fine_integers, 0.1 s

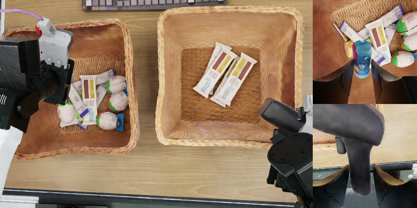R 205 -192 236, 40 -3 -92, -7 -100 0, 40. L 349 296 137, 36 -1 -93, -25 -96 -9, 29. Camera 286 -11 855, 3 11 -99, 2 -99 -11
20540,-19160,23605,30634,-1162,6369,3978,34949,29593,13701,-30200,4170,-5715,2932

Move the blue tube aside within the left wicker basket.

20567,-19141,23584,30631,-1162,6357,0,36295,32219,12766,-30070,10670,-4762,2289
